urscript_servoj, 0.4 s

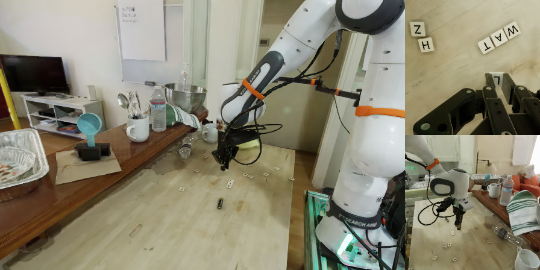R joints -10 3 -7 -147 2 149 11, 424 -126 55, -3 3 -100, 51 86 1, 17. Camera 224 637 525, 34 -86 -39, -92 -39 4
servoj([-0.1731, 0.0534, -0.1249, -2.5593, 0.0369, 2.5922, 0.1899])
rq_move(205)

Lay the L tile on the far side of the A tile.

servoj([-0.1444, 0.0839, -0.0822, -2.6401, 0.0014, 2.7309, -0.2337])
rq_move(254)
